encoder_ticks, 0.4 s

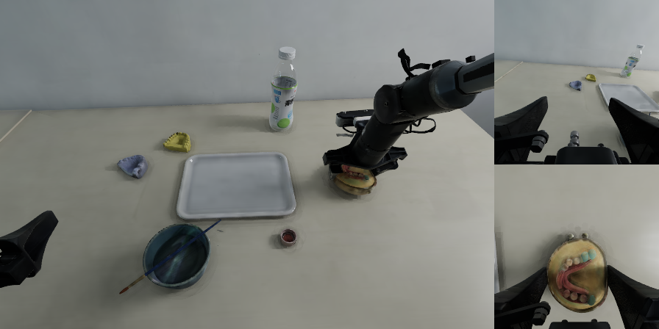R joints 7 113 -62 -2 32 7, 387 -261 35, 25 0 -97, 3 -100 1, 90. L joints -6 1 0 6 22 -12, 177 292 184, 96 -7 -26, -5 -100 8, 100. Camera -7 -18 464, 71 0 -71, -2 -100 -2
2129,3328,1341,2028,2413,2123,90,1981,2056,2049,2121,2295,1907,100

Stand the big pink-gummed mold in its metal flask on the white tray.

2130,3291,1319,2030,2439,2123,70,1981,2056,2049,2121,2295,1907,100
